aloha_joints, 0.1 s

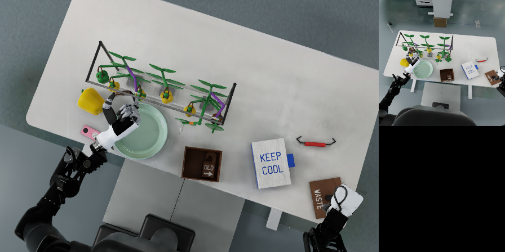R joints 66 -59 -21 79 -71 -7 -31, 402 -480 57, 7 16 -98, 90 -43 0, 70, tips -27 103 191, -28 191 205, -38 125 157, -59 130 148, -79 136 140. L joints 0 18 -75 -85 -80 2 31, 463 278 250, 86 37 36, 45 -88 -16, 41, tips 9 110 197, 11 184 203, 23 127 151, 45 133 146, 66 138 140. Camera 279 -9 1560, 12 5 -99, 35 -94 0
[-0.002, 0.314, -1.301, -1.475, -1.398, 0.035, 0.541, 0.44, 0.009, 0.110, 0.197, 0.011, 0.184, 0.203, 0.023, 0.127, 0.151, 0.045, 0.133, 0.146, 0.066, 0.138, 0.140, 1.151, -1.032, -0.363, 1.384, -1.247, -0.120, -0.534, 0.74, -0.027, 0.103, 0.191, -0.028, 0.191, 0.205, -0.038, 0.125, 0.157, -0.059, 0.130, 0.148, -0.079, 0.136, 0.140]

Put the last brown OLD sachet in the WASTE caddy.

[-0.001, 0.441, -1.281, -1.495, -1.226, -0.025, 0.528, 0.28, 0.009, 0.109, 0.197, 0.011, 0.184, 0.203, 0.023, 0.127, 0.151, 0.045, 0.133, 0.146, 0.066, 0.138, 0.140, 1.151, -1.032, -0.363, 1.384, -1.247, -0.120, -0.534, 0.79, -0.027, 0.104, 0.191, -0.029, 0.190, 0.205, -0.038, 0.125, 0.157, -0.059, 0.130, 0.148, -0.079, 0.136, 0.140]
